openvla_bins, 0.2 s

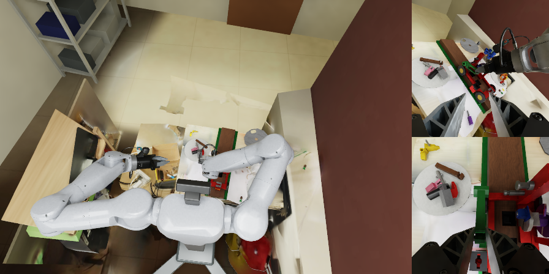R 34 144 1334, 4 3 100, 98 20 -5, 12. L -196 123 1190, 86 0 51, 48 34 -81, 29. Camera 1355, 2 -48 -88

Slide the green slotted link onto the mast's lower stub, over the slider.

129 128 128 127 128 127 0 128 128 128 128 128 128 92
